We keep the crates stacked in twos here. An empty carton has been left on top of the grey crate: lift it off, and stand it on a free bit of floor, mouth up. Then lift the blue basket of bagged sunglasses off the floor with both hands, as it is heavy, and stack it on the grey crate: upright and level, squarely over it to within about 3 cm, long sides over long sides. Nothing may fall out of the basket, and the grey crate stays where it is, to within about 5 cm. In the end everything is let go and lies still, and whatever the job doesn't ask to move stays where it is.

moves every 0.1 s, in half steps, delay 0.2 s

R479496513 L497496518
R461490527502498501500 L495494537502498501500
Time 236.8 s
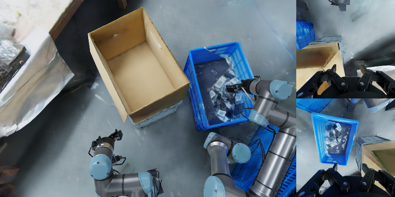C574 R609740342483589541406498465088 L437734273483587545408501462088

R424480553504496502500 L491486570
R393472575508496501500 L485480598506496502500
R361466594510494502500 L483476625507496503500
R341462607510494502500 L479474645507494503500
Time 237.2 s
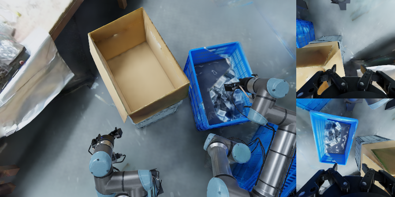C574 R603739346482589542407498464088 L436733278482587546408501461088

R326460616510492502500 L479474656507494505500
R318458620512492503500 L478474664507494505500
R312460624511492505500 L479478667507494505500
R312462624511492505500 L478480668508494506500
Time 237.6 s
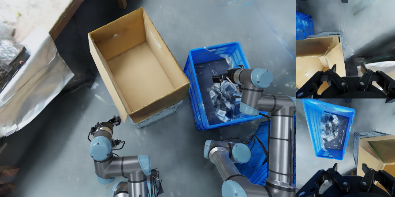C574 R585734359480587545408499462088 L434730295479586548409501459088

R310466625511492505500 L477484670509494504500
R310470625511492505500 L477486670509494504500
R310478625511492505500 L477492670509494504500
R309484627511492505500 L477498670507494505500
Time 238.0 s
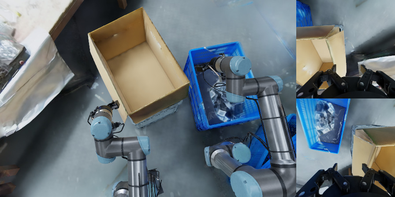C574 R563730375477585548409499458088 L431728315477584550410500457088

R310498625511492505500 L477508670507494505500
R310508625511494505500 L477518670507494505500
R317522619509494504500 L478528664507496505500
R324534616509494504500 L479538656507496503500
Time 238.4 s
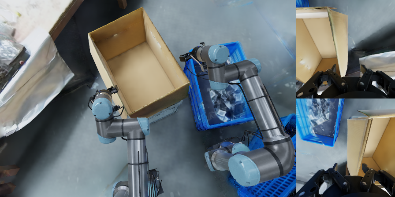C574 R540728390474582551411499455088 L428728335474582551411500454088

R349536598507494503500 L484538634507496503500
R372538584507494503500 L486538613506496502500
R412528557506496502500 L489528578
R444518535 L494518552
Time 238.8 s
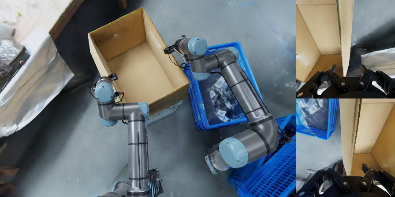C574 R520732403471580553412499453088 L426732353472580553412500453088

R468510519 L497510529
R485504509 L500504515
R491502505 L501502509
L500500504
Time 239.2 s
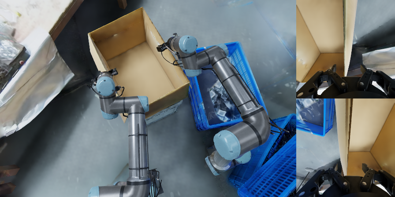C574 R514734407470579554412499452088 L425734359471579554412500452088

hold
hold
hold
R503498497
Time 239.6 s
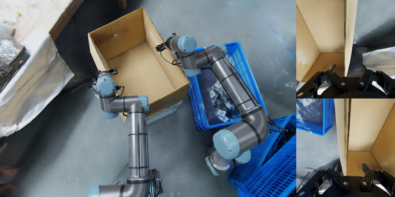C574 R513735408470579554412500452088 L425734359471579554412500452088

hold
hold
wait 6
R500512506500500500478 L500512504500500500479
R499524513500500500478 L502524510500500500479
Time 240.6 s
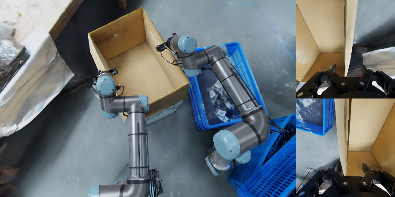C574 R514734407470579554412500452088 L425734359471579554412500452088

R498546521500500500474 L501546520500500500474
R496568531500500500474 L499566528500500500474
R493582534500500500477 L493582532500500500469
R488590534500500500484 L491592533500500500483
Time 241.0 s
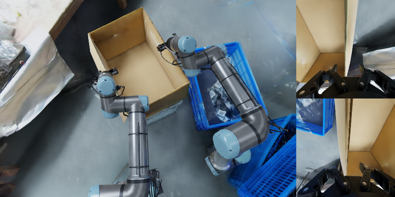C574 R513738409470579554412500452065 L425737360471579554412500452067

R487584531500500500478 L490586530500500500475
R487574527500500500478 L487576525500500500478
R492550518500500500460 L491550516500500500460
R496526509500500500460 L494528508500500500460
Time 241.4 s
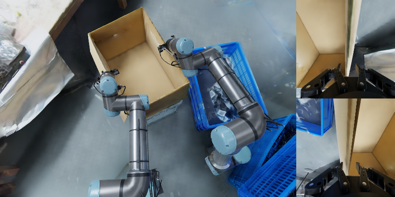C574 R512748413470579554412500452049 L424747364471579554412500452051

R498512506500500500460 L496514505500500500460
R497506501500500500461 L497506501500500500461
R496506498500500500475 L499504502500500500468
R493504497500498500487 L506506502498500499481
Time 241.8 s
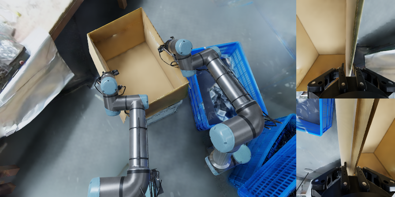C574 R513750414471579554412500453013 L423750365470579554412500452019

R496504498500498500489 L501506503499500502487
R496504498500498500489 L501506503500500500487
R496504498500500500489 L499504502500500500487
R496502498 L501504503
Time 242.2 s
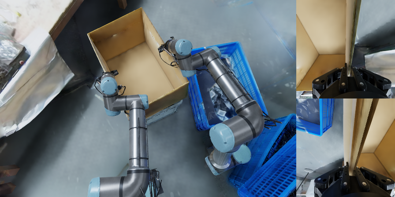C574 R512751414471579554412500452011 L423750365470579554412500452014

R496502498 L500504500
R493488495 L499488497
R492472492 L499474493
R481452477498498499490 L489454474498498499490
R470432464500496500490 L482434456
R452420439502494501490 L466422425500494500490
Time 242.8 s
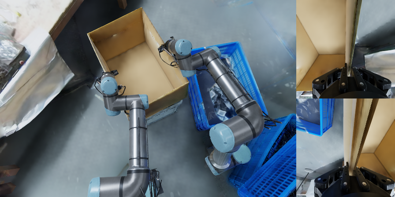C574 R512750413471579554412500453011 L423750365470579554412500452013

R437416416502492501490 L454418397502492501490
R418422390501490503490 L440424363502490501490
R403428369501488503490 L429430336502488501490
R392436353501486503490 L420438317502488501490
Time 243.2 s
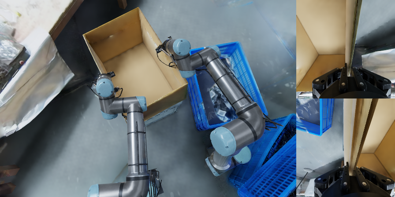C574 R507741406470579553413500450011 L418741355469579553414499450013

R385440344501486503490 L416446305501488498490
R379446337502484501490 L413452297501486498490
R378452335502484501490 L412458295501486498490
R376456334502484501490 L411464292502486501490
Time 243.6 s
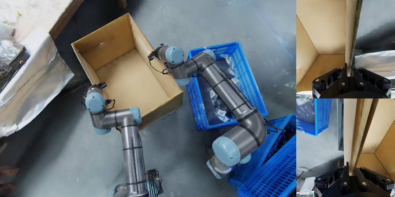C574 R494735389467579551416500446011 L409734333466579551416499445013

R374460333502484501490 L412468290502484501490
R372466332499484502490 L412472290502484501490
R371470332499484502490 L412476288502484501490
R368476333499484502490 L410482288500484500490
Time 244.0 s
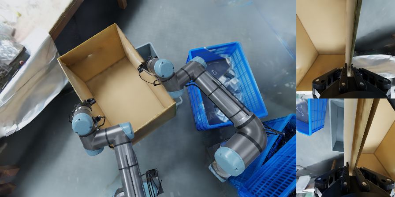C574 R479731369464579549420500440011 L397730308463579549420500440013

R366482332501484503490 L410488288500484500490
R363490335502482501490 L410494288500482500490
R363496335502482501490 L410500288500482500490
R359506338502480501490 L410510289500480500490
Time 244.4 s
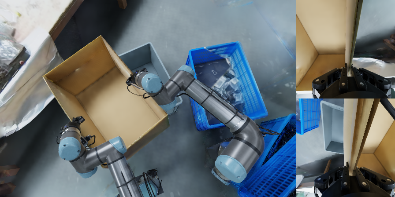C574 R463729349460579546424500435011 L386728283460579546424500435013

R357514339500480500490 L410516289502480501490
R351528343499478502490 L411530292502478501490
R347538346499478502490 L413540293502478501490
R347558352501476503490 L415560298502476501490
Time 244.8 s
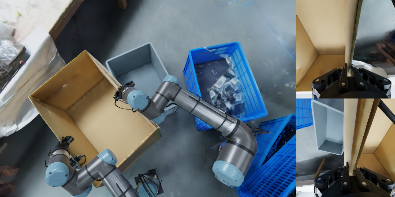C574 R446730330457579543430500429011 L375730257456579542430500429013

R345574358501476503490 L415576303502476501490
R346596371501474503490 L420600317502476501490
R348616381501474503490 L424620328500474500490
R357638395501476503490 L431642348500476500490
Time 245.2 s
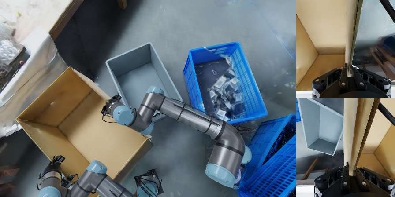C574 R428738312453579538437500422011 L365738233452579538437500422013

R365656407499476502490 L438658362500476500490
R381672422499478502490 L447676383500478500490
R391684433499480502490 L453688398502480501490
R406694444501484503490 L459700416502484501490
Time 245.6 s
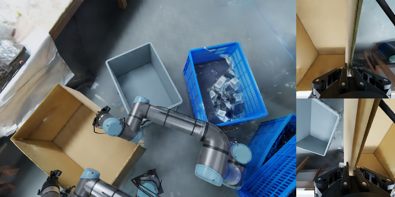C574 R412756300449579533445500416011 L356755216449579533446500416013

R419704449501486503490 L464706429502488501490
R434712455502490501490 L468714441500490500490
R445716460500492500490 L471716449500494500490
R456720465 L475720457
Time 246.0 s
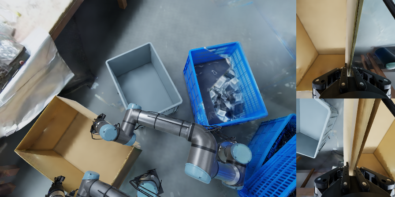C574 R401780294447579530451500413012 L351780206447579530451500413013

R464722468 L479722463
R471720471 L482718471
R478716476 L484714476
R484698480 L488696482
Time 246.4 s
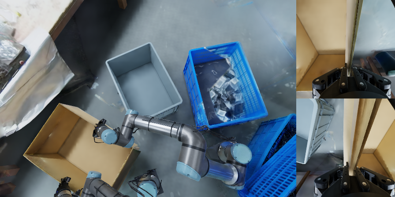C574 R396807290447579529453500412012 L347806201446579529453500412013

R489680485 L493678486
R492642488 L496640490
R495610491 L499608493
R496576494 L500574496
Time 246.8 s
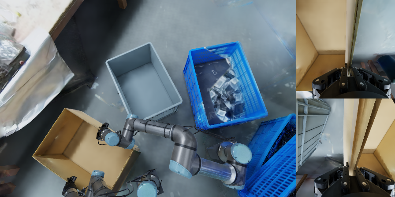C574 R394830288447579529453500412012 L346830199446579529453500412013

R498552495 L499550497
R497530497 L498530499
R497516497 L498516499
R497508497 L498508499
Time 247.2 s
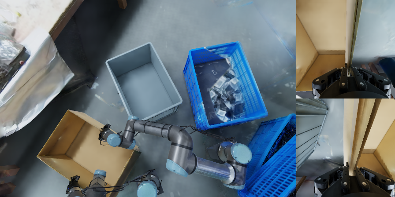C574 R394839288447579529453500412012 L346839199446579529453500412013

R497504497 L500504500
R497502497
R497502497
R497502497
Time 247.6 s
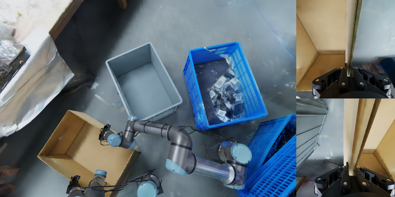C574 R394840288446579529453500412012 L346839199446579529452500412013

R500502496
R500502496
R500500496499500502528 L501502498500500500527
R500500496499500502528 L501502498500500500527
R500500496500500500528 L500502500500500500527
R500500496500500500528 L500502500500500500527
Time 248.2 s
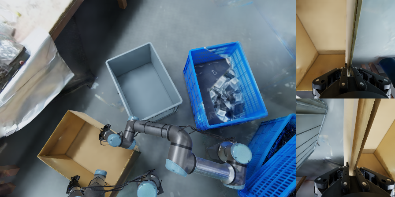C574 R394840288446579529453500412011 L346839199446579529452500412013

R502474501500500500528 L502474501500500500536
R504446502500502500514 L502446501500500500520
R520396508500502500516 L509396515499500497516
R534354516500504500516 L517356527497502497516
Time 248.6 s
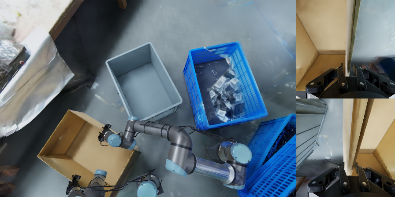C574 R394839287446579529453500412039 L346838199446579529452500412040

R573338532499506497513 L541340558495506491518
R607332549498508495512 L560334585494510489512
R649358564496512494514 L584360615491514485517
R679384574497514492513 L603386638488516482513
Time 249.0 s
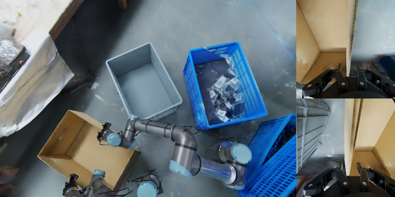C574 R399822290447579530451500413055 L349822203448581529451500413056

R701420583497516492513 L616420654487518479518
R714444589495516491513 L625446662487518479513
R720464591494516493511 L630466666487520479514
R724476591494516493510 L635478666486520481510
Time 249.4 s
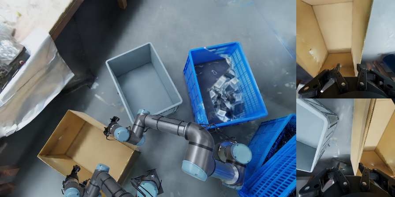C574 R420809299451582531446500416069 L361809220457586528445500416070

R726486591494516493500 L639488666485520483507
R726492591494518493500 L642494665485520483500
R729498590494518493500 L646500660486520486500
R727502590494518493500 L649502659488520486500
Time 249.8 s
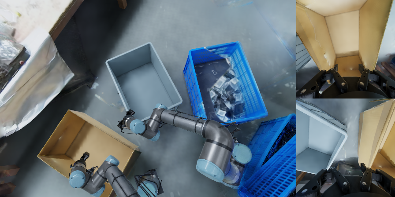C574 R447807310456584532441500420079 L377807241467591526439500421080

R727506590494518493500 L655506655489520489500
R727508590494518493500 L658508652489520489500
R728510588494518493500 L664510648490520492500
R728512588496518494500 L667512645492520492500
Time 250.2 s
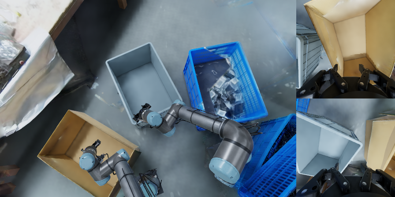C574 R474807321461586533434500424079 L395807260474593524432500427079

R729512586496518494500 L672512643493520495500
R729514586495518496500 L676512640495520496500
R727514585495518496500 L681512638497518497500
R727514583495518496500 L684514635499518497500
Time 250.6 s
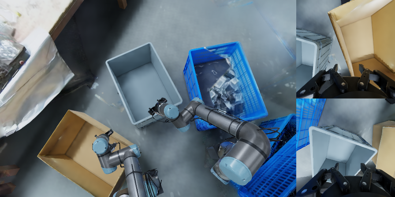C574 R502809332466588534429500430079 L415809278479595523426500433079

R728516581495518496500 L689516634498518499500
R729516580495518496500 L692516632500520500500
R730518578495518496500 L695516630500520500500
R730518576495518496500 L698516629502520501500
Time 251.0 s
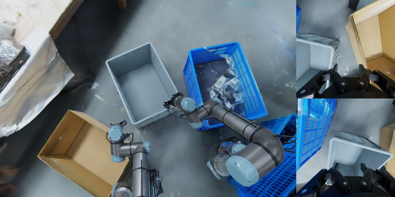C574 R529811343470589535424500435079 L437811294481595523421500439079

R732520572496518498500 L700518628504520502500
R731520570496520498500 L703518627504520502500
R732520566498520499500 L707518627504520502500
R733520564498520499500 L709518628506520502500
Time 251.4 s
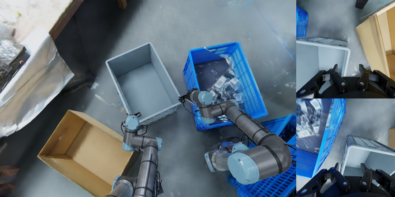C574 R557813352474590535419500441079 L460813310483595525416500445079

R733520560500520500500 L710518626506520502500
R734518556502520501500 L710518626506520502500
R733518549504522502500 L712520625506520502500
R734518547504522502500 L712520625506520502500
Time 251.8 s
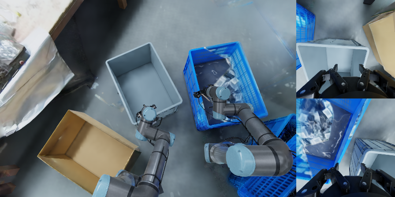C574 R585816361478590537414500448079 L485816325484595528412500453079

R734520541506522502500 L713520623506520502500
R734520536506522502500 L713520623506520502500
R734522532507522503500 L711520622506520502500
R733522527509522504500 L712520620507520503500
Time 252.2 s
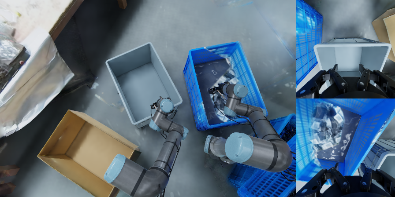C574 R613818367481589540410500456079 L510818340486594532408500460079

R734520525511524505500 L712522620508520501500
R737518524511524505500 L712522620508520501500
R736516520513524505500 L712522620508518501500
R737516518514524504500 L712522620508518501500
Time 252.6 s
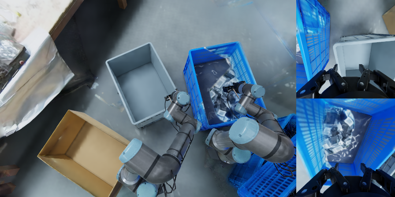C574 R641821370483588545406500465079 L536821355488593535405500468079

R732516514514524504500 L707520616506518502500
R727516512514522502500 L702520614506518502500
R698514508513520501500 L676518599506516502500
R668512507513516501500 L651516584506514502500
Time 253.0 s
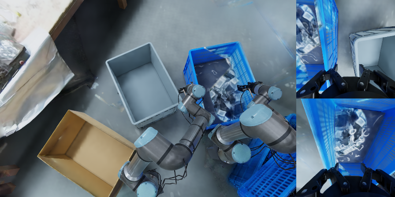C574 R669823372486585551403499475079 L561823370490592539403500475079

R618508503508512501500 L604510558504510502500
R575506503506508500500 L567506536502506501500
R542502502 L537504520
R523500501 L518502509
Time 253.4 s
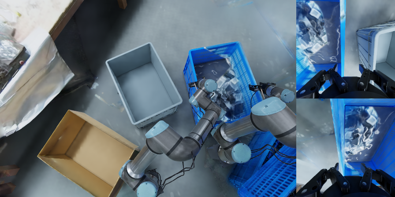C574 R687825373489582556402500481079 L577825379491591541402499481079

R513498501 L508500506
R508498501 L504500502
R504498502
hold
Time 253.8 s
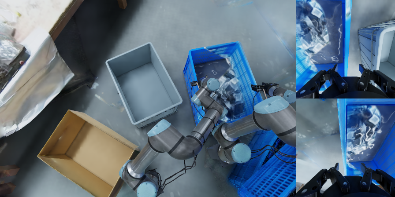C574 R690825373490582556402500482079 L580825380492591541402499481079

hold
hold
hold
R502512505500500500480 L502512505500500500481
R506526511500498500480 L506524511500500500481
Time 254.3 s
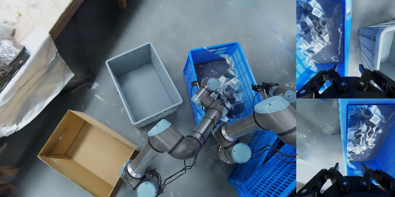C574 R690825373490582557402500482079 L580825380492591541402499481079

R509550521500498500476 L509548521500500500476
R509568530499498502476 L510568532501500498476
R507584535500500500479 L506584537501500498472
R501594539500500500485 L502594542501500498485
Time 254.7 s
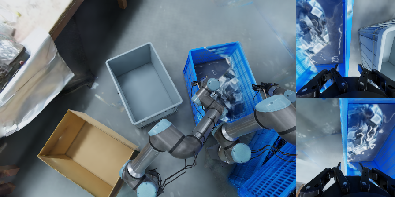C574 R691828375490582557402500482059 L581829381492591541402499482060

R498588536500500500480 L499586539500500500478
R496578531500500500480 L497576533500500500481
R496556520498500499460 L496554524500500500460
R497536512498500499460 L496534516500500500460
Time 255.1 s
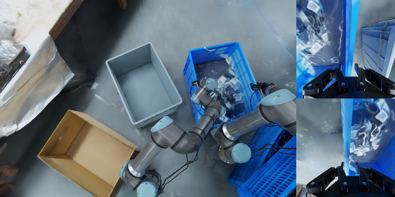C574 R691839379489582557402500482044 L581839386492591541402500482045

R498518506498500499464 L497516507500500500460
R499506502500500500466 L498504504500500500464
R498500499499500502480 L499498502500500500471
R497498497499500502493 L500494500500500500486
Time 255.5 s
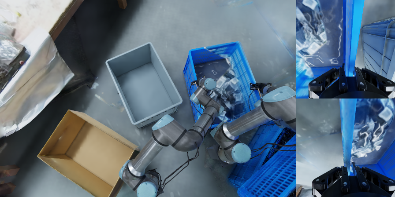C574 R692842381490582557402501482007 L581843387492591541402500482015

R497498497499500502493 L500494500500500500493
R497498497499500502492 L500494500500500500493
R497498497 L500494500500500500493
R497498497 L500494500
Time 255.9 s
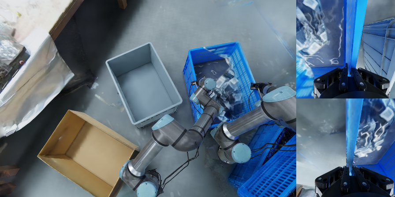C574 R692842381490582556402500482008 L581843387492591541402499482008

R496498498 L500494500
R496498498 L502494501
R496498498 L502494501
R496498498 L502494501
R498492499 L501490503
R498488499 L501486503
R497482501 L501480503
